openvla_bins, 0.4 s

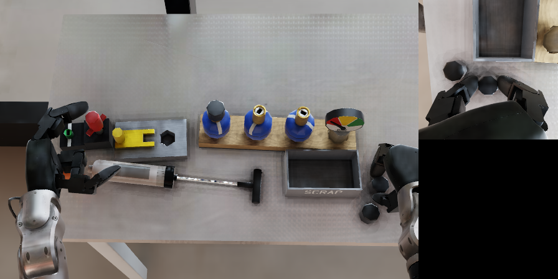R 284 76 882, -23 37 90, 1 -92 38, 27, tips -12 66 128, -12 101 126, -47 42 59. L -164 -6 778, 87 -46 18, -49 -80 35, 96, tips 17 29 123, 16 142 132, 45 42 56. Camera 865, -3 -39 -92

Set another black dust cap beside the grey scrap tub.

128 128 128 127 129 127 118 128 128 128 128 128 128 128 128 128 128 128 128 128 128 128 255 128 128 128 128 128 128 128 128 128
